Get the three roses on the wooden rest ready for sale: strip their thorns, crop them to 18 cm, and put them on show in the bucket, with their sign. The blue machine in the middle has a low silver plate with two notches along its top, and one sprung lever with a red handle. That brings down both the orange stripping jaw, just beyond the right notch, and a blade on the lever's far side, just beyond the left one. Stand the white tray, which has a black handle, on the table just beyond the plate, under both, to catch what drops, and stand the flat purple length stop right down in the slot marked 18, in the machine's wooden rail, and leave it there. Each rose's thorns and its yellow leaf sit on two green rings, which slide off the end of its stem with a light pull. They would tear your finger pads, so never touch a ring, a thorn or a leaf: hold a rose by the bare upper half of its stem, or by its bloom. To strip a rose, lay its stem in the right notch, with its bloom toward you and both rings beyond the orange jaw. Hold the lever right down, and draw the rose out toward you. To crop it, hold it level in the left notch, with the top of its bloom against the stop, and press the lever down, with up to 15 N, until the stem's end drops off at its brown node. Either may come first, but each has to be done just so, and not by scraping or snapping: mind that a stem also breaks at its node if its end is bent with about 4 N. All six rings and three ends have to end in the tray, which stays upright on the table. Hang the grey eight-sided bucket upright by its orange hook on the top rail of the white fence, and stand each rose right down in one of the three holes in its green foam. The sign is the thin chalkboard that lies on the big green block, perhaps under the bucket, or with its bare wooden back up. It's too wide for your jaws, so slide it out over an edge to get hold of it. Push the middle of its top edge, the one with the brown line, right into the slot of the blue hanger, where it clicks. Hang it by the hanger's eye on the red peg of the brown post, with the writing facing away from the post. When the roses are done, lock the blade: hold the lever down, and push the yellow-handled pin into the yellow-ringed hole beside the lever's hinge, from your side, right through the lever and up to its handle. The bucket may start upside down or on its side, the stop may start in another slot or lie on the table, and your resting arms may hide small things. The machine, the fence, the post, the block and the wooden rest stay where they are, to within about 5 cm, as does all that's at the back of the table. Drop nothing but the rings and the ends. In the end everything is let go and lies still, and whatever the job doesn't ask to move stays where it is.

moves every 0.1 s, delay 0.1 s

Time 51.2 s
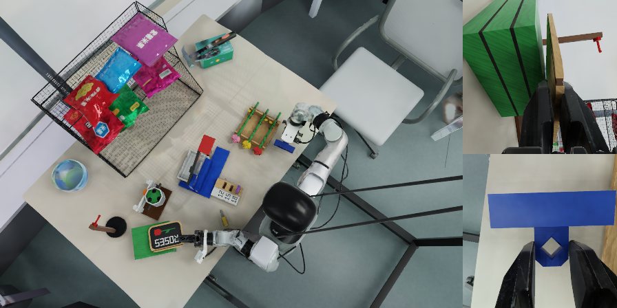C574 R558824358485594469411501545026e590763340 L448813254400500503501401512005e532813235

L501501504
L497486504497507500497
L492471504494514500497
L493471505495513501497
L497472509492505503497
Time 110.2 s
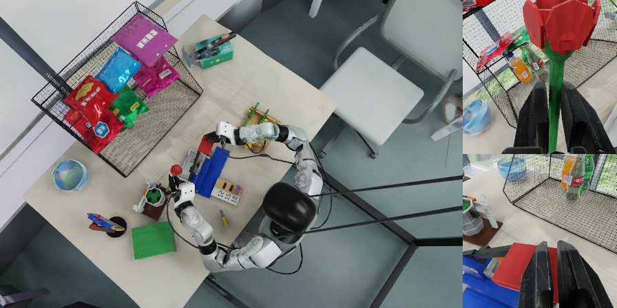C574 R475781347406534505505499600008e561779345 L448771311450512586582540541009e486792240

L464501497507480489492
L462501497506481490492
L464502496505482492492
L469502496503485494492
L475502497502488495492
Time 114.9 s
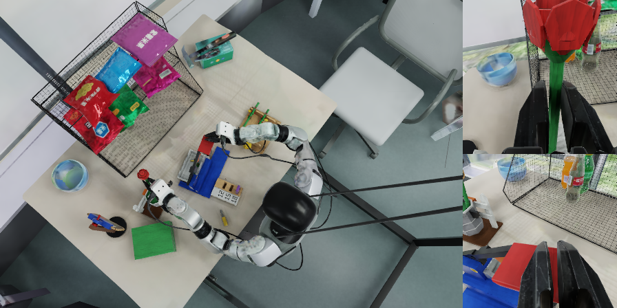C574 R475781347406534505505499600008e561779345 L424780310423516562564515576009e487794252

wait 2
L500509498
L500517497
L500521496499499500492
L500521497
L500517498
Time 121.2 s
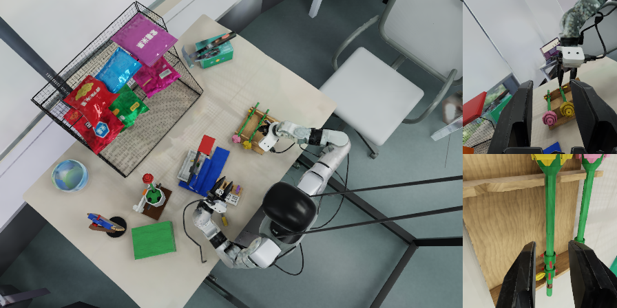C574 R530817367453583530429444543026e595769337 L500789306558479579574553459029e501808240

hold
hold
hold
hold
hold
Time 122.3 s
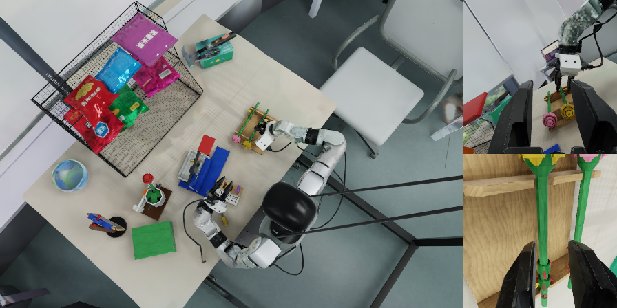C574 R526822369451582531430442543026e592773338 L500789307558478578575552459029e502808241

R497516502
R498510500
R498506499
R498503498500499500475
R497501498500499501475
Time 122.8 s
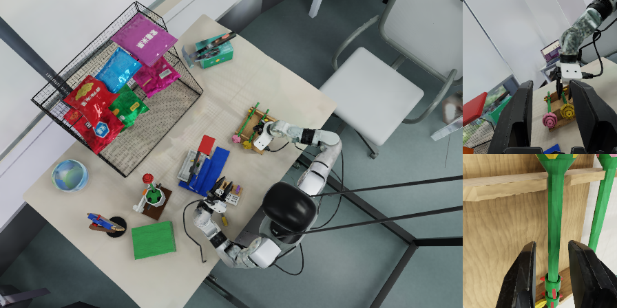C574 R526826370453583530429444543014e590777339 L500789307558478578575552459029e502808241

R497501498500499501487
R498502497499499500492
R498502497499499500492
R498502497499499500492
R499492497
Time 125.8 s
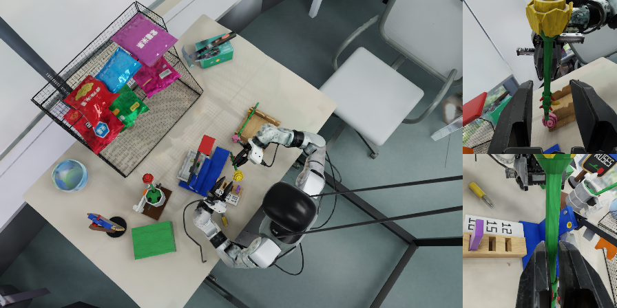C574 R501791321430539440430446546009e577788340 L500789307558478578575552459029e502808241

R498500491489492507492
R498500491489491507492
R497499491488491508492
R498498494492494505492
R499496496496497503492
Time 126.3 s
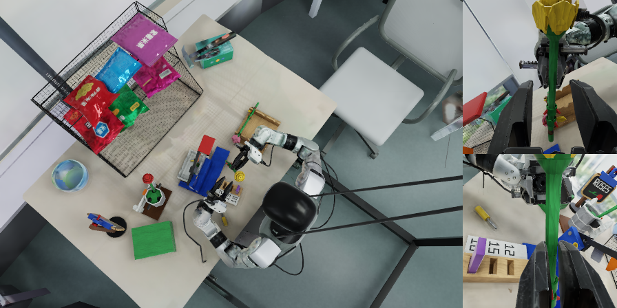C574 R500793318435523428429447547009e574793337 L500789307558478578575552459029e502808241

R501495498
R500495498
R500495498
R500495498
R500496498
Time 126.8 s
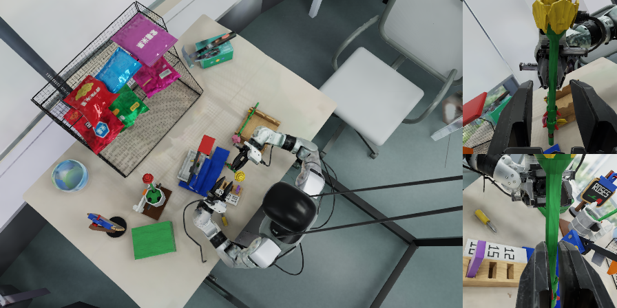C574 R500793318435523428429447547009e573794337 L500789307558478578575552459029e502808241

R500497499
hold
hold
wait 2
L508496507
L513493512498499500500
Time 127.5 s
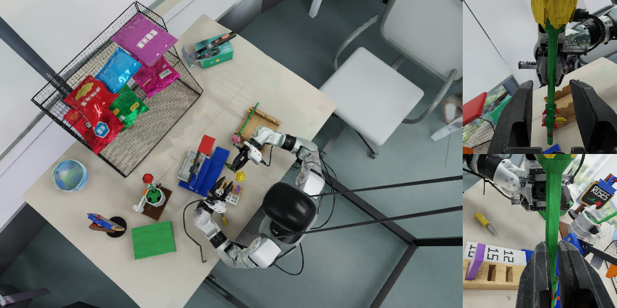C574 R500792317435522427429447547009e573794337 L500788307558477578576552460029e502808241

L516492513
L513494512
L510496511
L509497511
L507497509
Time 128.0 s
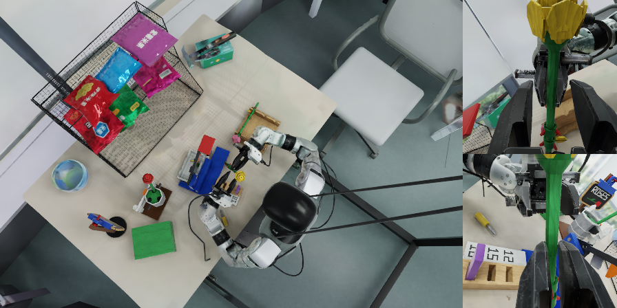C574 R500792317435522427429447547009e573794337 L506786312557478579576551459029e502808242

L506497508
L506497508
L505498506
L504499504
L502499502
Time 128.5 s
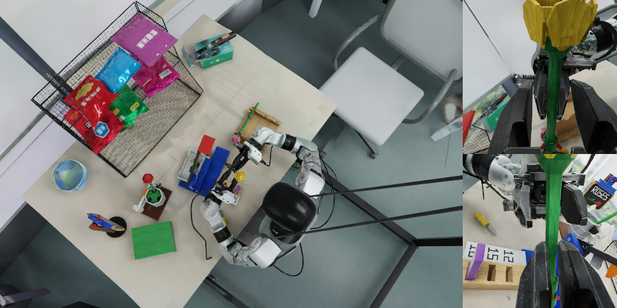C574 R500792317435522427429447547009e573794337 L507785315557479579576551459029e503808244

L502498502
L502498503
L503498503
L502498502
L501499501500500501471
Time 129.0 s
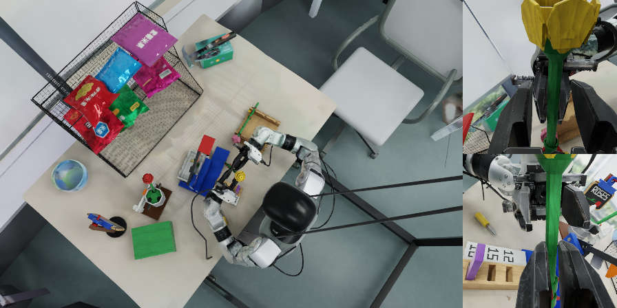C574 R500792317435522427429447547009e573794337 L508785315557479579576551459029e503808244

L501499501500500501471
L501499501500500501484
L501500501500501501492
L501500501500501501493
L501500500500501500493
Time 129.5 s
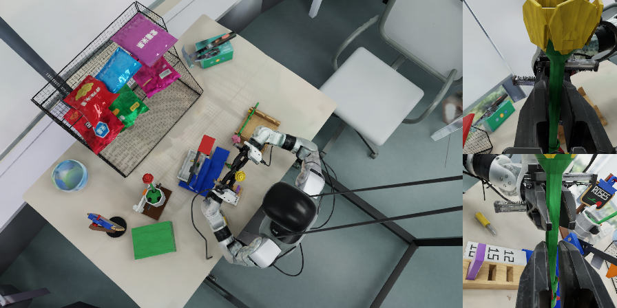C574 R500792318435522427429447547009e573794337 L508785316557479579576551459009e502808244

hold
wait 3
R500500499500500500518
R500500499500500500518
R500501500500500500514
L498498500
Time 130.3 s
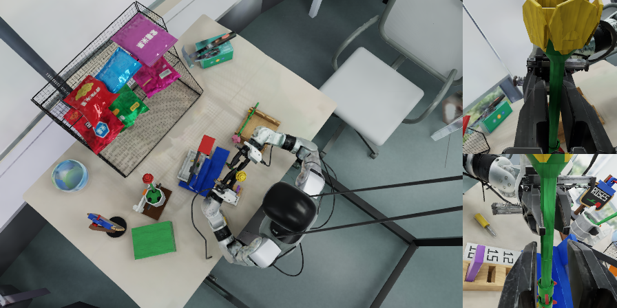C574 R500791317435522427430446547025e573794337 L509785315558480579575551458009e502808244

L498499500
L498499500
hold
R510498511
R519494522
R519486532498503500500
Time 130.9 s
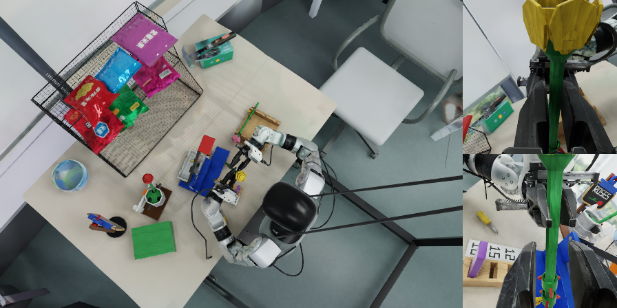C574 R503792320436524427428447546025e574793338 L508785315558479579575551459009e502808244

R514480534496506500500
R499476531493511498500
R486472529491515497500
R484477521493513497500e499483509
R482481520492515496500e499484508
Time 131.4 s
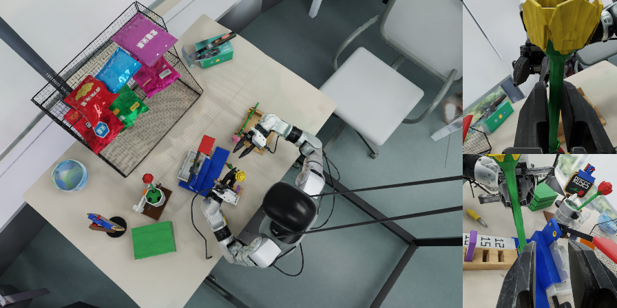C574 R502783333426521435435452559025e575788340 L508785315558479579575551459009e502808244

R479483519491518495500
R475485516488520494500
R476488513489520493500
R479492509489520493484 L503503502499500508492
R482494506489521493484 L506506505498501516492
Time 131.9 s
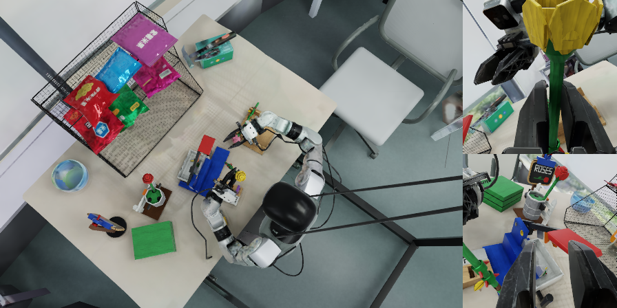C574 R492778340413520455451467581019e574783343 L508785316558480579575552459009e501808245

R485494505489521493490 L508508505496502522492
R487493505489520493500 L509508504496502523492
R487493508490520493500 L508508502495502523492
R486494510490521493500 L506508502495502523492
R482500511490521493500 L505508501495501523492
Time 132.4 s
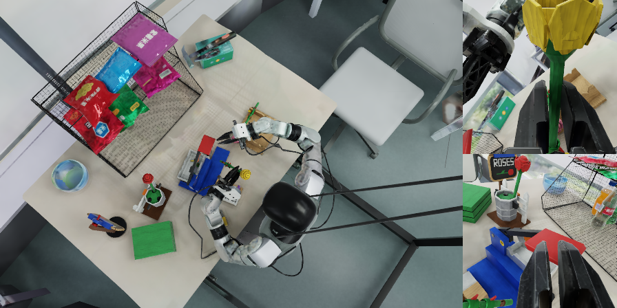C574 R485776342405525480476484596009e570781344 L511788317563503578554571454009e497805246

R480506512489521493500 L505508501495501523492
R476514513489521492500 L504509501494501523492
R474520514489521491500 L503510502494501523492
R483516510494514494500 L502514503494500523492
R494510506498507496500 L501516504495500523492
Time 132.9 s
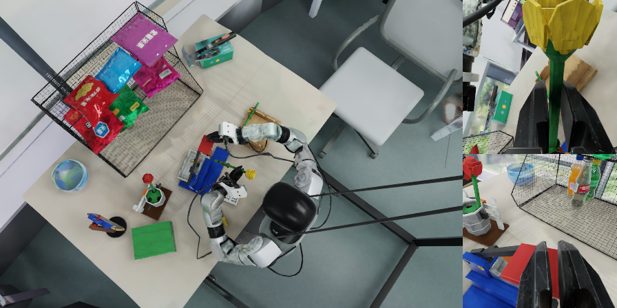C574 R475780346406533503503500600009e560783344 L513791318559529575527581448009e492801247

R500502504 L499519504495499523492
L497521504495499523492
L493524504495499523492
R500498501 L491525504495500524492
L489524503495500522492
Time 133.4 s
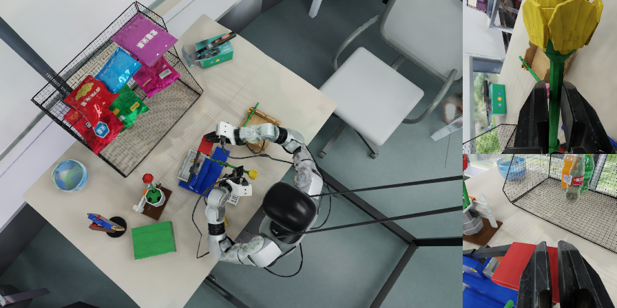C574 R475781347406534505505499600009e558783343 L513800319547551573500582443009e490798248

L488522502495500520493
L488519501496499516492
L488515501497499514492
L489512501498499511492
L489510501499499510492
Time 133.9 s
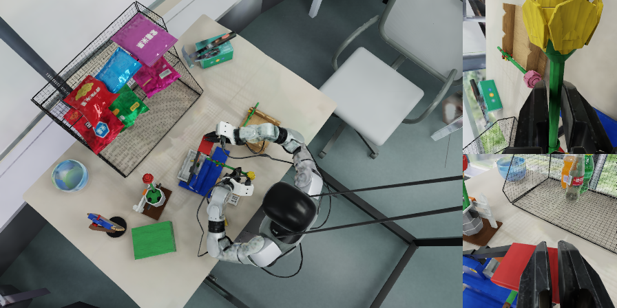C574 R475781347406534505505499600009e558783343 L510807320535563569481577439009e489797249

L490509501499499509492
L490508501499499509492
L491507501499499508492
L492505501499499506492
L493502501500498504492
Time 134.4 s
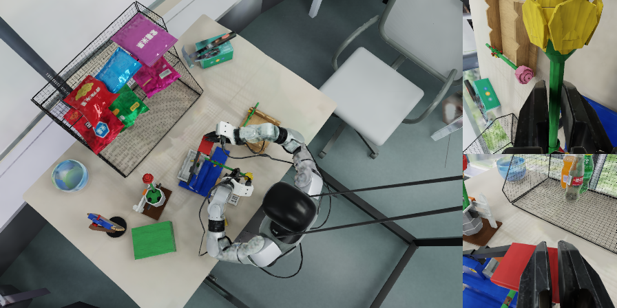C574 R475781347406534505505499600009e558783343 L508811320529567568474574438009e488796249

L494500501500498503492
L494499501
L495500500
L495500500
L496499501
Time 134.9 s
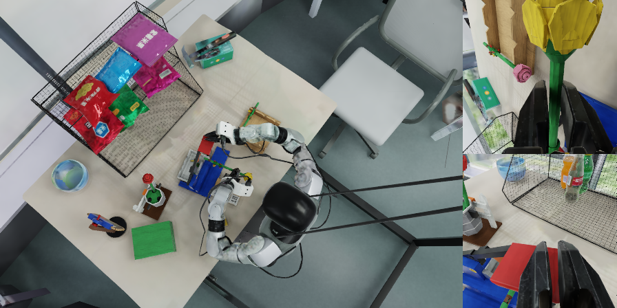C574 R475781348406534505505499600009e558783343 L508811320527568568473573438009e488796249

L497499501
L498499500
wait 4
L492500504499499501492
L484500508499499502492
L475501512498499502492
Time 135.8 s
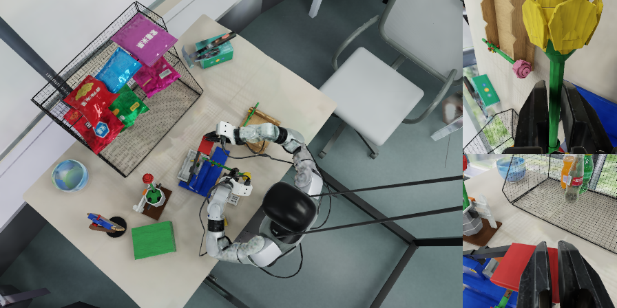C574 R475781348406534505505499600009e558783343 L504811321524569568472572437009e487794251

L471501513497499501492
L468502514497500500492
L469504513496501499492
L471507512496501499492
L473510510496501499492
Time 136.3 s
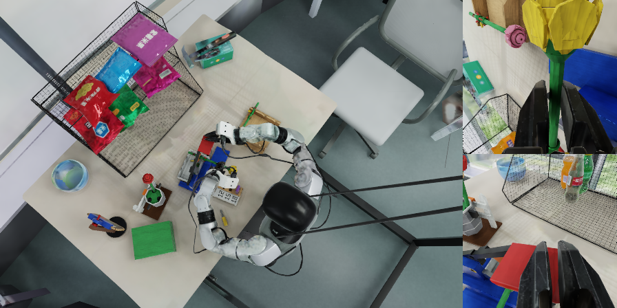C574 R475781348406534505505499600009e558783343 L490811328521572566470569434009e484787257

R497507492 L481516506497500499492
R494513484 L487521502
R496526490 L494518500498501500492
R501537502 L498512500
R504533510 L500507501
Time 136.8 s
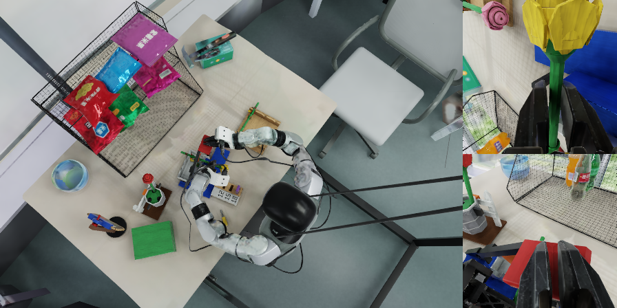C574 R475788345406534504505501600009e559787341 L484817329522574563471567431009e484784262

R504534510 L502505501
R503534508 L502506501
R503534507 L502505501
R501522503 L502504501
R501519500 L502502500
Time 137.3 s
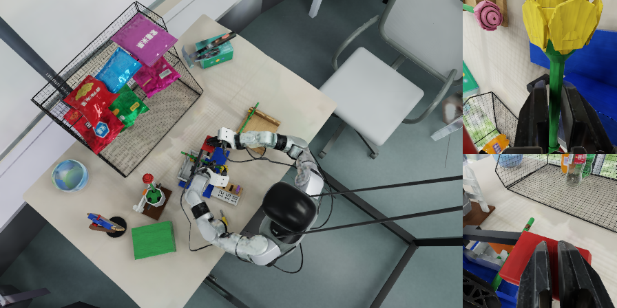C574 R476800349406533505506500600009e563792339 L484819329521574564470567432009e485784263

R501520499 L502501500
R501522498 L502501500
R501520497 L502501500
R501517497
R501515497
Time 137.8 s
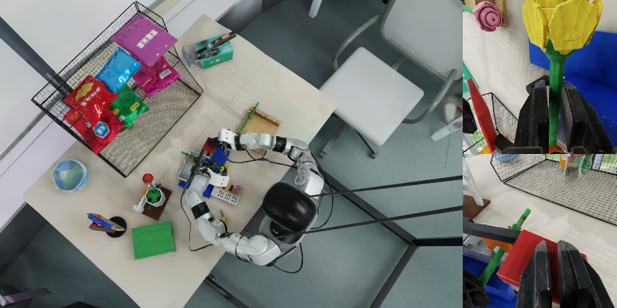C574 R476805350406533506506499600009e564794338 L484819329522574564470567432009e485784263

R501515496
R501515496
R501515496
R501512496
R501510496
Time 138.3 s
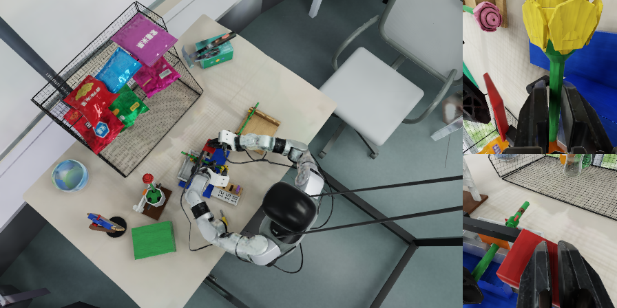C574 R476809350406533506506499600009e564795337 L484819329522574563470567432009e485784263

R501508495
R501507495
R501507495
R501507495
R501506496
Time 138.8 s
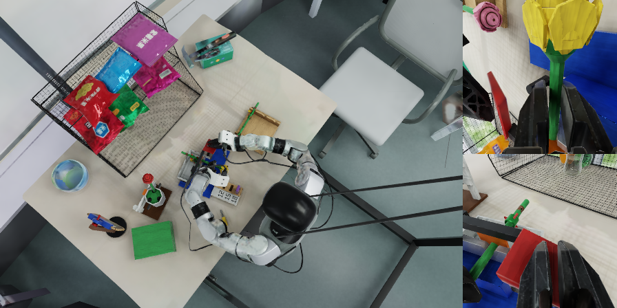C574 R476809350406532506506499600008e564795336 L484819329522574563470567432009e485784263

R501505496
R501505496
R501505496
R501504497
R501504497
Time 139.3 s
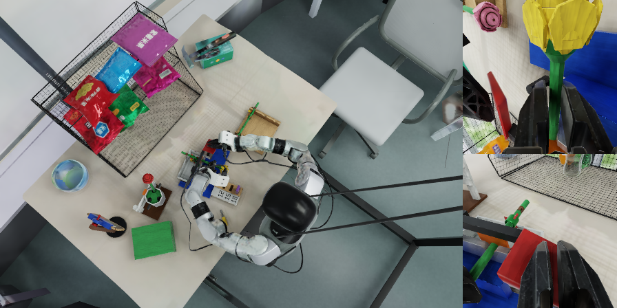C574 R476809350406532507506498600008e564796336 L484819329522574563470567432009e485784262

R501504497 L505500498
R501505497 L510501496499499501492
R501505498 L516500493
R501504498 L518499492499499501492
R501505498 L521498490
R501505498 L523498489499499501493
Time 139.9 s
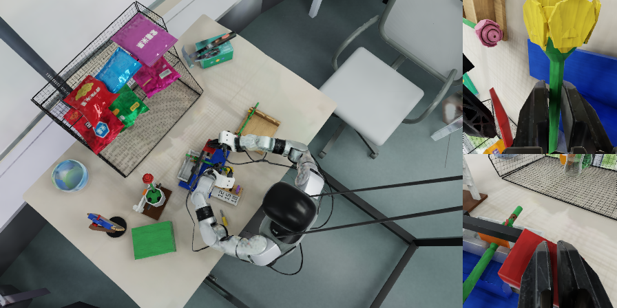C574 R476809350406532507506498600008e564796336 L491820326522576562469565431009e486789258

R501505498 L523497489
R501505498 L523496489499499501493
R501505498 L523497489
R501505498 L523497489
R501505499 L524497490500499502493
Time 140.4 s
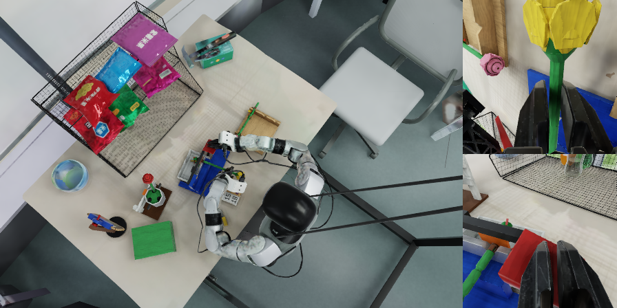C574 R476809350405532506506498600008e564796336 L503820321522577560469564429009e488795253

R501505498 L523497490
R501505498 L514496494
R501505499 L505496498
R501490498 L498496501
R501475497 L498498501
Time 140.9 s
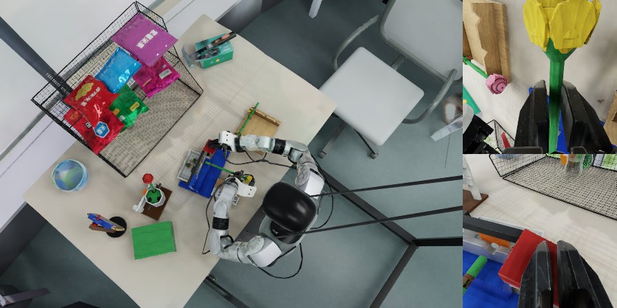C574 R476809350406533506506498600008e564795337 L509820318521578559468562429009e490798251

R501469497 L498498501
R497457498 L497496501
R495453496500501503500 L496494501
R496457496 L496493502
R496459494 L493490503
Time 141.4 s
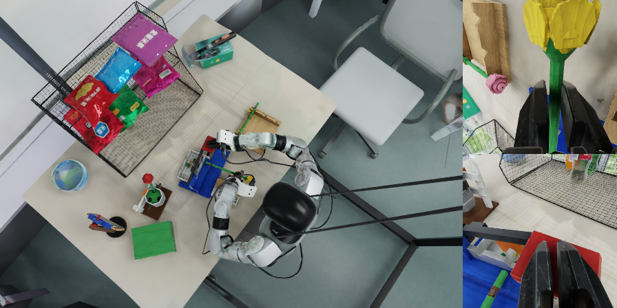C574 R475796345407536503503499600008e561790340 L509819318520578559468562429009e490798251

R495457492 L490487504
R495460492500501503500 L489488504
R498474496499501503500 L477492507
R500486502499502502500 L466495509
R499489504499502503500 L472497508
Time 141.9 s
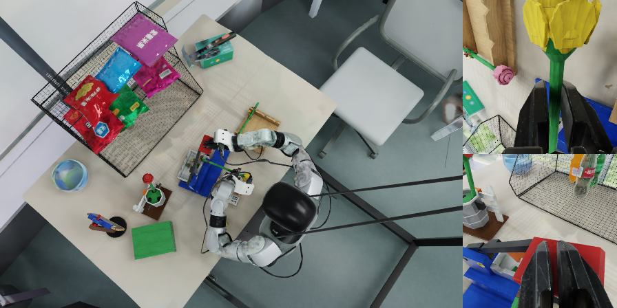C574 R474787342407537504504499600008e557786341 L503815321520578559467562429009e488795253

R499489504500501503500 L474498500
R498488504500501504500 L475497494
R498488505500501504500 L476496494
R499490505500502503500 L484496492
R499493503 L489497489
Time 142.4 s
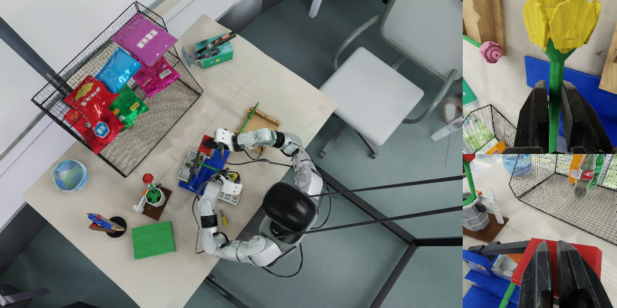C574 R474785342406535504504500600008e557786341 L495816319520578559468562428009e485791251

R500497502 L490497487
L493496490
L495496494
L495497494
L495498494e497496490
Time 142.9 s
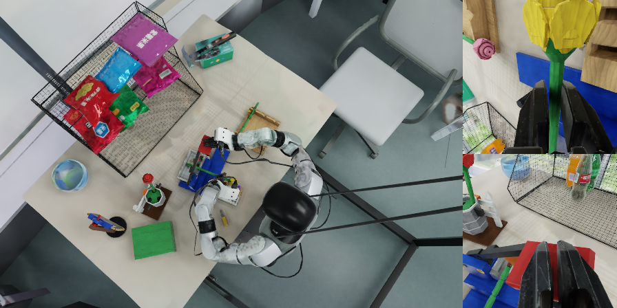C574 R474784343406534505505500600008e556786341 L493817315520578559468562428009e484791247

L494499493
L495501492
L497499495
L497498497
L497497500
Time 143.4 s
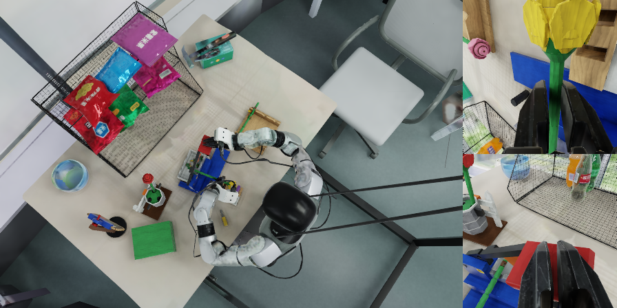C574 R474784343406534505505500600008e556786341 L492817312520578559468562429009e484790244

L497497500
L496497500
L496497500
L497498500
L498499500
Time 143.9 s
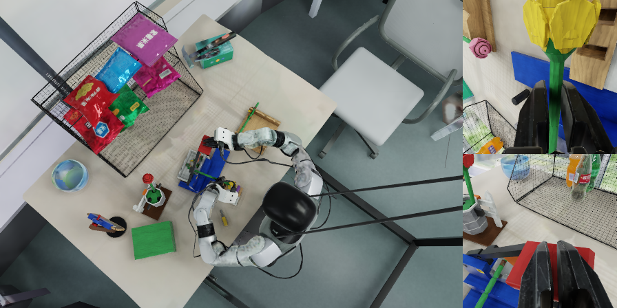C574 R474784343406534505505500600008e556786341 L491817312520578560468563429009e484790244

hold
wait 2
L501503499499501499493
L502506499
R501509504 L503508498499501498492
R503518507 L505508498
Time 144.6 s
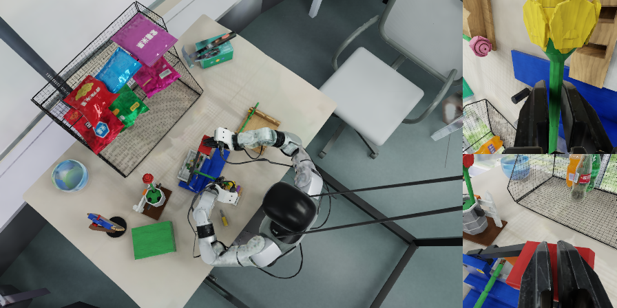C574 R474784343406534504504500600008e557787341 L491817312521577560469563429009e484790244

R504526511 L505507498
R504530511 L506505498
R503529510 L505503499
R503529509 L503502500
R503530507 L501502500
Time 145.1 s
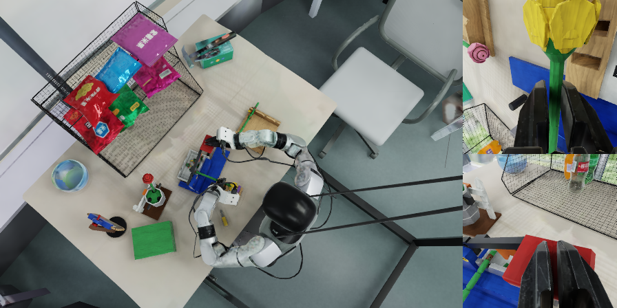C574 R475795347406534504505501600008e562790340 L493819311522577560469564429009e485791243

R502529505 L501502500
R501521502 L501502500
R503525501
R502523499
R502525499
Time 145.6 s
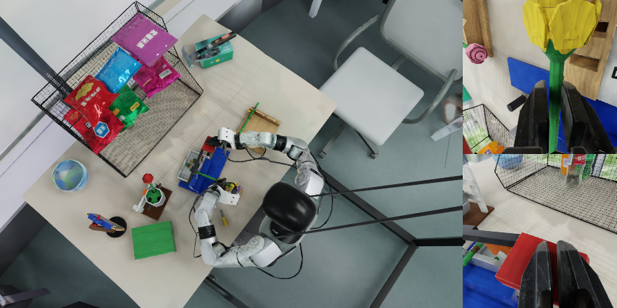C574 R475800350405530505505500600008e564793338 L493819311522578559469563429009e485791243

R503524498500499496500
R504525497499499495500
R504525496499499495500
R504526496499499495500
R504525496499499495500
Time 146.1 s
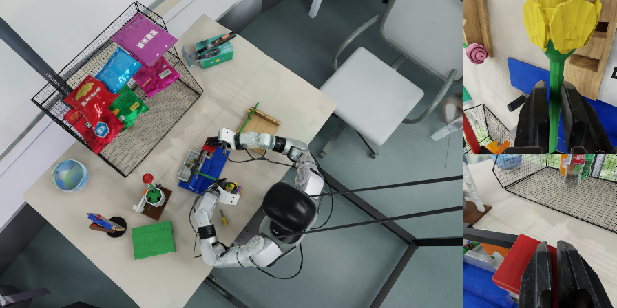C574 R475804350405530506506499600008e564794337 L493819311522578559469563429009e485791243

R503524495499499496500
R503523495499499495500
R503520494499499496500
R502510495
R502507495
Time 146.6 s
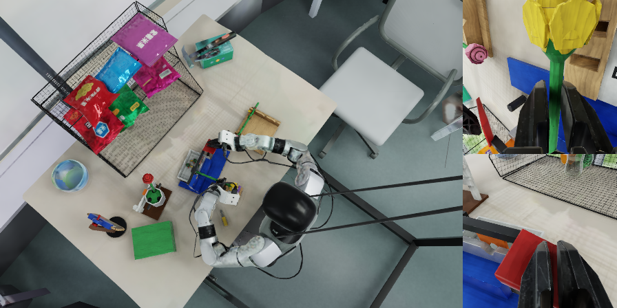C574 R476809350405532506506500600008e564795336 L493820311522578559469563429009e485791243

R502507495
R502507495
R501507495
R501507495
R501506496
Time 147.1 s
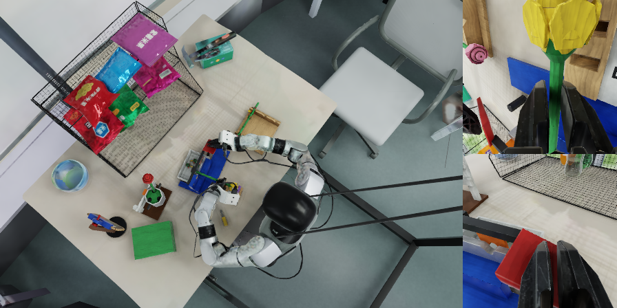C574 R476809350405532506506499600008e564796336 L493820311522578559469563429009e485791243

R501506496
R501506496
R501506496
R501506496
R501506497
R501491496 L500499500
R500476494 L499499500
R500464494 L499499500
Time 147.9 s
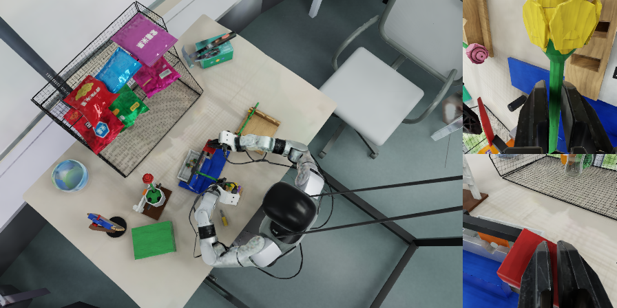C574 R476808348406535504504499600008e564794337 L493819311522577559469563429009e485791243

R497454495 L499496500499501499493
R496452493 L498493501
R496455492 L498491501
R500452499 L501482499498500493493
R503449507 L504472498496499488493
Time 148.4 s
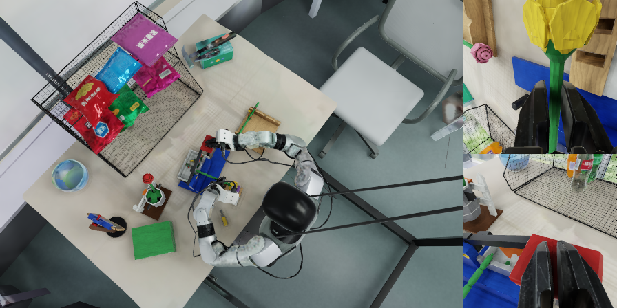C574 R475790345406535503503499600008e560789341 L493816311525578558469563429009e484789244

R504463510 L512465496497498482493
R502481507 L519464494499497480493
R501492505 L517472494501498484493
R500491505 L514474492504495485493
R500491505 L511474490506491484493e500496477
